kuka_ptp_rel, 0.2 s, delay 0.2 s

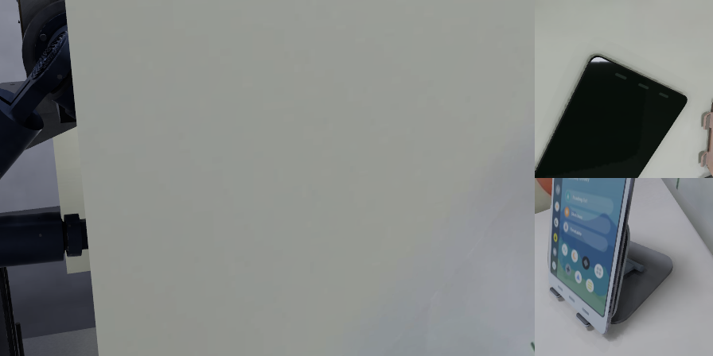R joints 49 -100 80 126 -20 -17 -155, 312 -430 138, 94 -1 -34, -11 -95 -30, 92. L joints -117 -119 84 -127 39 128 -63, 384 433 135, 28 1 -96, 96 2 28, 92. Camera -90 -1455 742, 28 88 -37, 95 -30 0

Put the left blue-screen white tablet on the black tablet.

R: PTP_REL {A1 -0.04, A2 0.42, A3 0.11, A4 0.37, A5 0.32, A6 -0.22, A7 0.25}
L: PTP_REL {A1 -1.01, A2 0.58, A3 -0.19, A4 3.05, A5 -2.40, A6 -1.55, A7 -0.91}
